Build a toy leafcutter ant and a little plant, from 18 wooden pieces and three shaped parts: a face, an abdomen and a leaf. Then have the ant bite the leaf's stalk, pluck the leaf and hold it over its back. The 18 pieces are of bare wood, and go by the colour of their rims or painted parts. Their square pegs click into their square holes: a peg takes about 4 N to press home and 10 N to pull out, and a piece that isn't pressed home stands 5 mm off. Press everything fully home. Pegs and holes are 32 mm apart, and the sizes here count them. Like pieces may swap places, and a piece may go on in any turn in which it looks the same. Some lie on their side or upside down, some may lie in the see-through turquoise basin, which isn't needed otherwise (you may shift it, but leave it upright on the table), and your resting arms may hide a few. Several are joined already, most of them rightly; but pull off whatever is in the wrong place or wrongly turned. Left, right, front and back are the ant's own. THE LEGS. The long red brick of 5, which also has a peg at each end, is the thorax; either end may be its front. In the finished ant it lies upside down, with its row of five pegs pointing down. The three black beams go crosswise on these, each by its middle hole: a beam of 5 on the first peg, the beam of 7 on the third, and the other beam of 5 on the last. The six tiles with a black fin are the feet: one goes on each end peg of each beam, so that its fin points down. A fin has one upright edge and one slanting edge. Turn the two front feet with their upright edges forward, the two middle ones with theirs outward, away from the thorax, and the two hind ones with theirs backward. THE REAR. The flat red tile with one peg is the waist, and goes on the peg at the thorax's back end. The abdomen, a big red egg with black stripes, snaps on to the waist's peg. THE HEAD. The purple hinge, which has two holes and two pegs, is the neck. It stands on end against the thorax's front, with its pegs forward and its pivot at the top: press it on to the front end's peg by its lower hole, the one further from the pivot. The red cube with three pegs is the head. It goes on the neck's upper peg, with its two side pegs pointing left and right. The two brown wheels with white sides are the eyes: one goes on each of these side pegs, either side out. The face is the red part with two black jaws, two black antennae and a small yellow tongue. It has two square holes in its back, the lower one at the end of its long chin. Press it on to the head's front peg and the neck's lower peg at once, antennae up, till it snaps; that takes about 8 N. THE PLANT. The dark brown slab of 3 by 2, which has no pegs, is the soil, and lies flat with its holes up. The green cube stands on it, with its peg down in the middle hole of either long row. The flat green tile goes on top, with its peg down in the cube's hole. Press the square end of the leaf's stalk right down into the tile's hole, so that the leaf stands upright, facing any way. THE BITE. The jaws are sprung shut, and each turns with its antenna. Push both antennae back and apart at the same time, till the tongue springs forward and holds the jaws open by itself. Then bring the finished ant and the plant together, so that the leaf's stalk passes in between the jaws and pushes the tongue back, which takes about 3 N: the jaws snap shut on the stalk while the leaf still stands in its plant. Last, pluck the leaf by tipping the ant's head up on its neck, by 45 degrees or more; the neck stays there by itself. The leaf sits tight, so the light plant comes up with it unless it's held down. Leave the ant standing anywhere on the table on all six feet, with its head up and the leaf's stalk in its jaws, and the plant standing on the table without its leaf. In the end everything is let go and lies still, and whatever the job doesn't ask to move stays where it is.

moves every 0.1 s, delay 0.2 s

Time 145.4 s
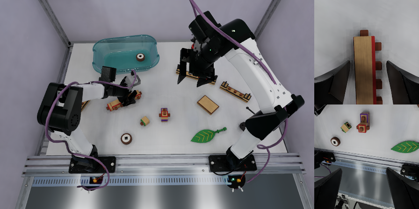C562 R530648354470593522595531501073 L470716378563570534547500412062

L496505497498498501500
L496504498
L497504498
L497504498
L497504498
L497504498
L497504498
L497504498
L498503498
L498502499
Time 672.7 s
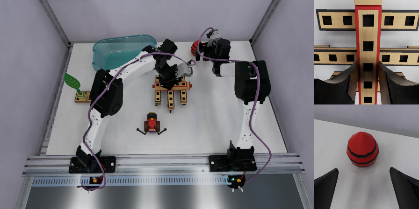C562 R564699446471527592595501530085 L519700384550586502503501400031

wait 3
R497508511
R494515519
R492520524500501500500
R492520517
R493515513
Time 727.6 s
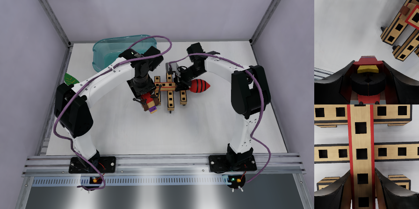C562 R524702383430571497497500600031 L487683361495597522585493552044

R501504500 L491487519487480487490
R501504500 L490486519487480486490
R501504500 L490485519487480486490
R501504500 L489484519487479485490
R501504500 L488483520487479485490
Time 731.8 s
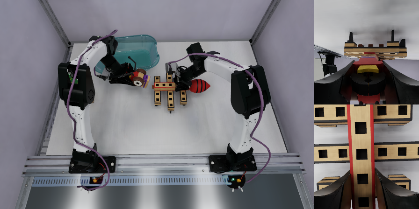C562 R524702383431572497497500600031 L475694386545588486518506598044

R501503500 L499497500
R501503500 L499497500
R501503500 L500497500
R501503500 L500497500
R501503500 L500497500
R501503500 L503500501500500500490
R501503500 L506502501501501500490
R501503500 L508503502501502500490
R501503500 L509504502502503499490
R501503500 L509505503502503499490
R501503500 L509505505503502499490
R501503500 L507503505503502499490
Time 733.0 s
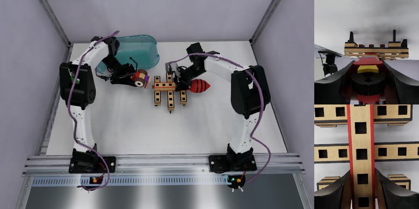C562 R524702383431572497497500600031 L477696385545588485519507598044

R501503500 L507502504503502499490
R501503500 L506502504503502500490
R501503500 L504501504
R501503500 L503501503
R501503500 L502501504
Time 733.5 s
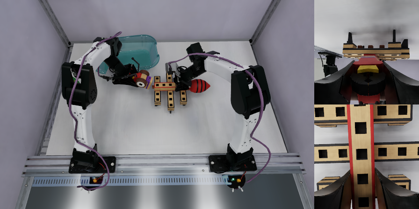C562 R524702383431572497497500600031 L479697386545588485521506598044

R501503500 L501501504
R501503500 L501501503
R501503500 L501500503
R501503500 L501500503
R501503500 L501500503
R501503500 L501500503
R501503500 L501500503
R501503500 L501500503
R501503500 L501500503
R501503500 L501500502
R501503500 L500500502
R501503500 L500500502
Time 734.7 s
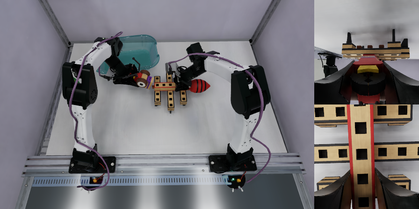C562 R524702383431572497497500600031 L479697386545588486521504598044

R501503500 L499500502
R501503500
R501503500
R501503500
R501503500
R501503500
R501503500 L500501501
R501503500 L500502501
R501503500 L500502501
R501503500 L500502501
R501503500 L500502500
R501503500
R501503500
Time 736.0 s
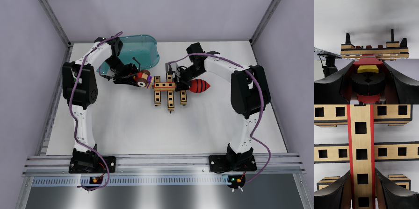C562 R524702383431572497497500600031 L480697387545588487522504598044

R501503500
R501503500
R501503500
R501503500 L501502500500500498490
R501503500 L502503501501500495490
R499504499 L504502501501500494490
R498504498499499501490 L505501499500501494490
R496503500500499501490 L506500495499501494490
R494502501501498502490 L506501493498501495490
R494499505503498502490 L503505489497502497490
R493497508505498503490 L502506486496503498490
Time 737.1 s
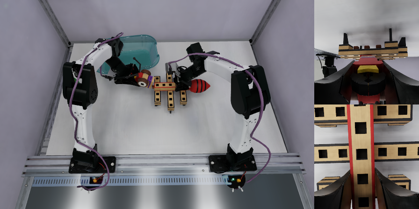C562 R524702383431572497497500600031 L481698388548587488522501598044

R492493512507499504490 L501509482495503500490
R491490516509499505490 L500510480495504501490
R491488518510499505490 L499511479494504502490
R490486520511499506490 L498511477494505503490
R490486521512499506490 L498511477494505504490
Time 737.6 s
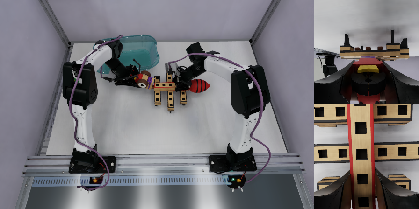C562 R524702383431572497497500600031 L480699387549586487521503598044

R490485522512499506490 L498511476494505504490
R490485522512499506490 L498511477494505504490
R489485522512498506490 L498510478495504503490
R489486521512498506490 L498511479496500500490
R490487520511498506490 L499513477496496497490
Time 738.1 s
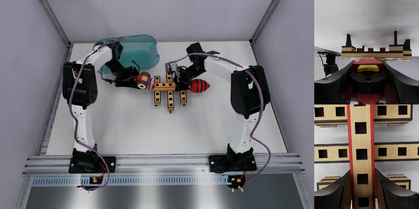C562 R524702383431572497497500600031 L481700385550585485522504598044

R490488518511498506490 L500513477496493494490
R490489517510498505490 L500512477496491493490
R490492514508498505490 L502510479496491492490
R490494511506498504490 L504509481497490491490
R490497507505498504490 L506506484498491490490
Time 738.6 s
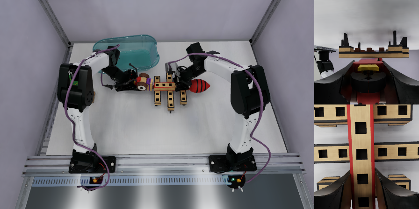C562 R524702383431572497496500600031 L481703384561579494510500599044

R490499504503498504490 L507503486499491490490
R487502499501497504490 L511498488500494490490
R484505494499496505490 L515493490501497489490
R478507489498494507490 L521486490503502489490
R472510484496492508490 L527481489503506488490
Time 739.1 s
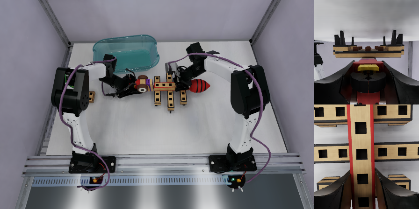C562 R524702383431572497496500600031 L482704382570571502497500600044

R470510483496491509490 L528479487503505489490
R469510482496491509490 L529477485504503489490
R470510482496491509490 L528477490503509489490
R470510483496491509490 L528478496503517490490
R470510483496491509490 L528481494503515487490
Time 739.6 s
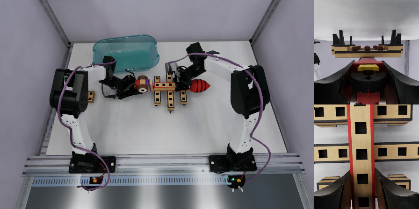C562 R524702383431572497496500600031 L482704381571571504493500600044

R470510483496491509490 L527484490503510483490
R470510482496491509490 L528481487503505486490
R470510483496491509490 L529477488503505489490
R470510483496491509490 L529474488503506494490
R470510483496491509490 L529471489503506496490
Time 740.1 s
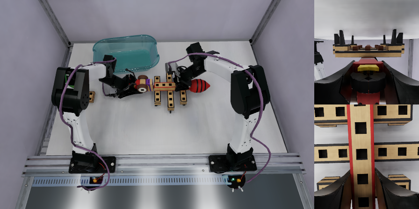C562 R524702383431572497496500600031 L482704382572570501499500600044

R470510483496491509490 L530471489503506496490
R470510483496491509490 L529474489503507492490
R470510483496491509490 L528478489503507488490
R470510482496491509490 L527479489503507487490
R470510483496491509490 L527479489503507487490
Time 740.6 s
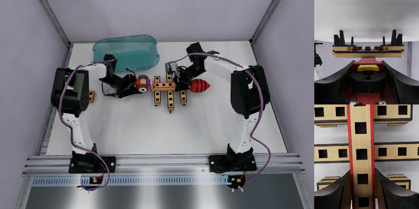C562 R524702383431572497496500600031 L483704382569572501498500600044

R470510483496491509490 L527479489503508487490
R470510483496491509490 L527479489503508487490
R470510482496491509490 L528479489503508487490
R470510483496491509490 L528479489503507487490
R470510483496491509490 L528479489503507487490
R470510483496491509490 L527479489503507487490
R470510483496491509490 L527479489503508487490
R470510483496491509490 L527479489503508487490
R470510483496491509490 L527479489503508487490
R479507488497494506490 L519486493502505491490
R487504492498496504490 L512491495501503494490
R492503496499498502490 L507495497501502497490
R496501498500499501490 L503498499500501499490
R498501499 L501500499
R502503499499500499490 L499501500500500500490
R504504499499501498490 L497502500500499501490
R507505499499501497490 L496503500
R509507499498502496490 L494504501499499502490
R511507499498502495490 L493505501499498503490
R513508499498503495490 L492505501499498503490
R514509499498503495490 L493506500499498503490
R514509498498503494490 L492506500499498503490
R513509498498503494490 L492506500499498504490
R512509497498503494490 L492506500499498503490
R513509498498503494490 L492506500499498503490
R513509498498502494490 L492506500499498504490
R513509498498502494490 L492506500499498504490
R512509497498502494490 L492506500499498503490
R512509497498503495490 L492506500499498503490
R512509497498503495490 L492506500499499503490
R513509497498503495490 L492506500499499504490
R512509497498502495490 L492506500499498504490
R512509497498502495490 L492506501499498503490
R512509497498502495490 L492506501499498503490
R512509497498503495490 L492506500499498503490
R512509497498502495490 L492506500499498503490
R512509497498503495490 L492506500499498504490
R512509497498502495490 L492506500499498504490
R512509497498502495490 L492506500499498503490
R512509497498502495490 L492506500499498503490
R512509497498503495490 L492506500499498503490
R512509497498503495490 L492506500499498503490
R512509497498503495490 L492506500499498504490
R512509497498502495490 L493506500499498503490
R512509497498502495490 L493506500499499503490
R512509497498502495490 L493506500499499503490
R512509497498503495490 L493506500499499503490
R512509497498502495490 L493506500499498503490
R512509497498502495490 L493506501499498503490
R499508494497499499490 L505497498500501500490
R486507490497496504490 L518489495502504497490
R475506487496493508490 L529481493503507494490
R472508485496492509490 L533477489503505492490
R467509482495491510490 L538473485504504489490
R467509482495491510490 L537474491504510490490
R468509483495491510490 L536475497504516490490
R468509483495491510490 L535478495504515486490
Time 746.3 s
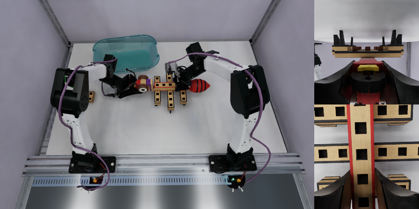C562 R524702383431573497496501600031 L483704381568573503495500600044

R468509483495491510490 L533482490503510483490
R468509482496491511490 L534478487504506485490
R468509482496491511490 L535475488504506488490
R468509482496491511490 L535472489504507492490
R468509482496491511490 L536469489504508494490
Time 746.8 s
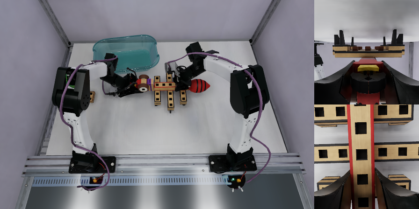C562 R524702383432573497497501600031 L483704382569573500499500600044

R468509482496491511490 L536469489504508494490
R468509482496491511490 L535472490504509491490
R468509482496491511490 L534475490504509487490
R468509482496491511490 L533477489504509485490
R468509482496491511490 L534477489504509485490
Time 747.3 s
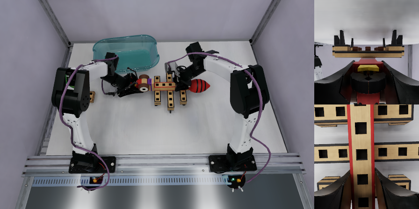C562 R524702383432573497497501600031 L483703382566575501498501600044

R468509482496491511490 L534477489504509485490
R468509482496491511490 L534477489504509485490
R468509482496491511490 L534477489504509485490
R468509482496491511490 L534477489504509485490
R468509482496491511490 L534477489504509485490
R468509482496491511490 L534477489504509485490
R468509482496491511490 L534477489504509485490
R468509482496491511490 L534477489504509485490
R468509482496491511490 L534477489504509485490
R481506489498494507490 L527481491503507488490
R490503495499497503490 L522485493503506491490
R498501499500499501490 L518488494502505492490
R498501499500500500490 L518488494502505492490
R503504499499501498490 L512492496501503495490
R508506499499502497490 L508495497501502497490
R511507499498502495490 L504498498500501498490
R513508499498503495490 L502500499500500500490
R513508498498503495490 L502500499
R513508498498503495490 L500501499
R512509497498502495490 L498503499499500501490
R512509497498503494490 L496504500499499502490
R513509497498503494490 L494505500499498503490
R513509497498503494490 L493506500499498504490
R514509498498503494490 L493506500499498504490
R513509497498503494490 L492506500499498504490
R513509497498503494490 L493506500499498503490
R513509497498503494490 L493506500499498503490
R513509497498503494490 L493506500499498503490
R513509497498503494490 L493506500499498504490
R513509497498503494490 L493506500499498504490
R513509497498503494490 L493506500499499503490
R513509497498503494490 L493506500499498503490
R513509497498503494490 L493506500499498503490
R513509497498503494490 L493506500499498503490
R513509497498503494490 L493506500499499503490
R513509497498503494490 L493506500499499503490
R513509497498503494490 L493506500499498503490
R513509497498503494490 L493506500499498503490
R513509497498503494490 L493506500499498503490
R513509497498503494490 L493506500499499503490
R513509497498503494490 L493506500499499503490
R513509497498503494490 L493506500499498503490
R513509497498503494490 L493505500499498503490
R513509497498503494490 L493506500499498503490
R513509497498503494490 L493506500499499503490
R513509497498503494490 L493506500499498503490
R513509497498503494490 L493506500499498503490
R513509497498503494490 L493506500499498503490
R513509497498503494490 L493506500499499503490
R513509497498503494490 L493506500499498503490
R513509497497503494490 L493506500499498503490
R513509497498503494490 L493506500499498503490
R506505499499501497490 L493506500499499503490
R500500500500500500490 L493506500499499503490
L493506500499498503490
R502501501 L493505500499498503490
R502501501 L493506500499498503490
R502501501 L493506500499499503490
R502501501 L493506500499499503490
R502501501 L493506500499498503490
R502501501 L493506500499498503490
R502501501 L493505500499498503490
R502501501 L493506500499499503490
R502501501 L493506500499499503490
R502501501 L493506500499498503490
R502501501 L493506500499498503490
L493505501499498503490
L493506500499499503490
R502501501 L493506500499499503490
R502501501 L493506500499498503490
L493505501499498503490
L493505501499498503490
L493506500499499503490
L493505500499499503490
L493506500499498503490
L493505501499498503490
L493505501499498503490
L493505500499499503490
L493505501499499503490
L497503500500499502490
L500501500500500500490
L500501500500500500521
L499501499499500500521
L499501499499500501519
hold
L503499498
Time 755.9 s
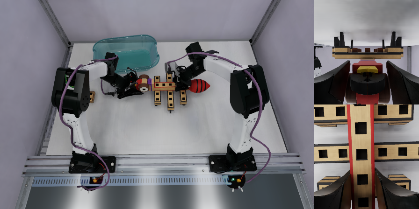C562 R524702383432573497497501600031 L482704382564576501497501600063

L504498499
L504498499
L494477501502501497500
L483457503505501497500
L470443505505501497500
L462430507507502497500
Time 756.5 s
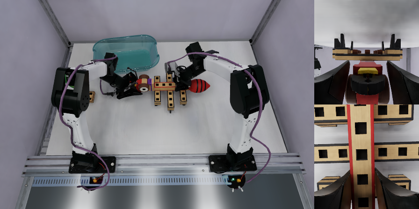C562 R524702383432573497497501600031 L480704382563577500496504600063

L463434511508503497519
L466447510505505497519
L473461508503505497514
L474463510503506495505
L473464513503505494500
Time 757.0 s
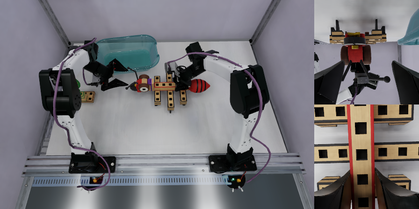C562 R524702383432573497497501600031 L462686390562578508493496600082

L479449512507505493500
L487434509512505491500
L501432498513506490500
L509437492512506490500
L512444488511505491500
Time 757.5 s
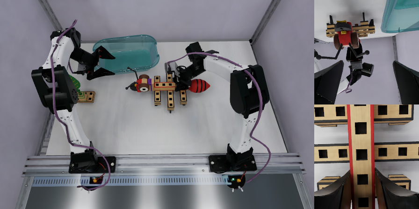C562 R524702383432573497497501600031 L450672396563576513494487599085

L511441488512504491500
L508426484518502495500
L506414478522501498500
L506426480519501498500
L504432474518500503500
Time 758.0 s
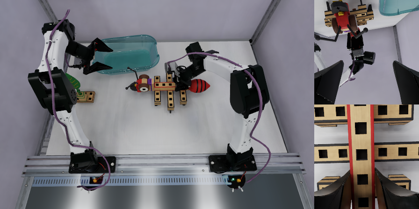C562 R524702383432573497497501600031 L451659393565574518496480598085

L500444470515498508500
L495456467513495513500
L491460464512492517500
L490479469506491518500
L490502475498490518500
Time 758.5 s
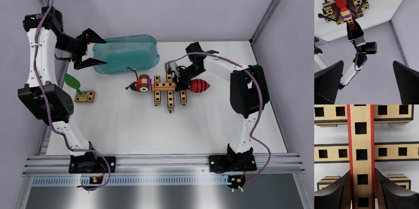C562 R524702383432573497497501600031 L449640382553578534496462592085

L493525488490493514500
L497537498486496510500
L500537503487498507500
L502539506486499505500
L505542503485500505500
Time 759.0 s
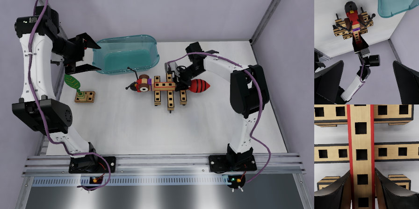C562 R524702383432573497497501600031 L445648378536589527494473596085

L508544502484500506500
L509539499486500506500
L517536501487501506500
L523534502488501506500
L527532504490500505500
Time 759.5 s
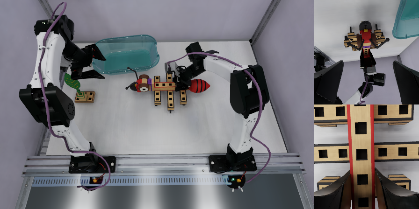C562 R524702383432573497497501600031 L446662378530595510496491599085

L535525507493500503500
L539516511497498501500
L541508514
L534502513502498499500
L524505511503498499500
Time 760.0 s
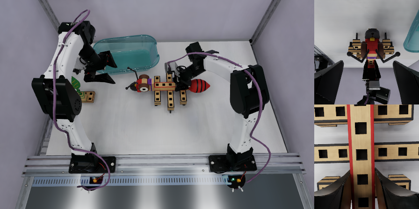C562 R524702383432573497497501600031 L457672379525597498499502600085

L516507510504498499500
L513510508504498498500
L512513504
L513510503
L513505503503500498500
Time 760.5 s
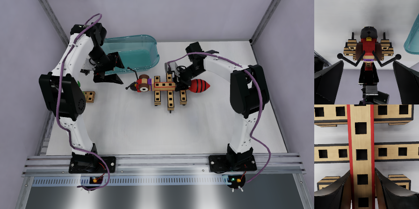C562 R524702383432573497497501600031 L462678381524597498497503600085

L513503503503500498500
L512503501
L512504500
L511503500
L511500500
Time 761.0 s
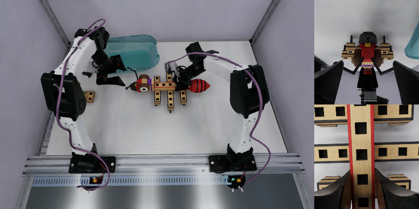C562 R524702383432573497497501600031 L463681382525597499496502600085

L509497500
L509495500
L509495499
L509495499
L509495499
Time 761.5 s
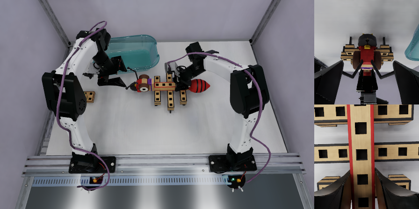C562 R524702383432573497497501600031 L464683382525597499496502600085

L508495499
L508495498
L508495498
L508495498
L508495498
L508495498
L508494498
L506494499
L503493500
L502493500
L501493500
L501493500
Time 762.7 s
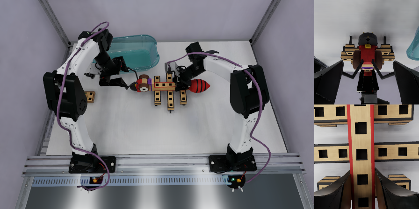C562 R524702383432573497497501600031 L466683382525597499497501600085

L501493500
L501493500
L501493500
L501494500
L502495500
L502497500
L502498500
hold
L501499500
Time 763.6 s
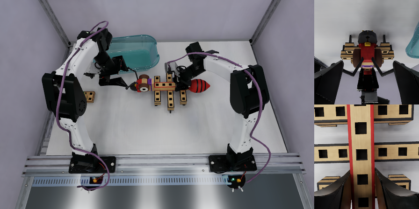C562 R524702383432573497497501600031 L466682382525597501497500600085

L505498500
L509497500499501498500
L515497500
L519497500
L521497502
L520496504
L518496505501500497500
L514497506
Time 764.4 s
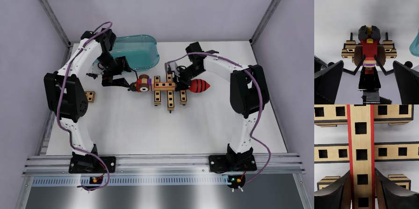C562 R524702383432573497497501600031 L471681381525597500498501600085

L514499506
L516499506
L518499506501501497500
L517498507501501497500
L516498508501501497500
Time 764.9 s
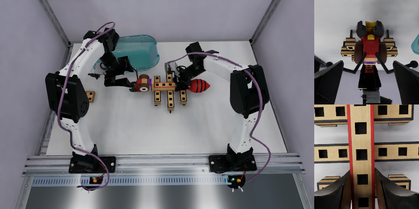C562 R524702383432573497497501600031 L473681380525597500497501600085

L513499508501501497500
L512500508
L510501508
L510501508
L510501508
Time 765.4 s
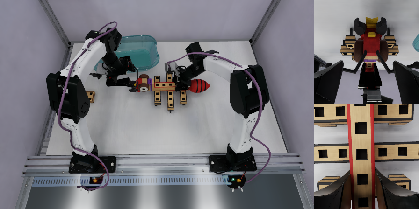C562 R524702383432573497497501600031 L474681380525597500497501600085

L510501508
L510501508
L509501507
L507501504
L505500503
L503499502
L503499502
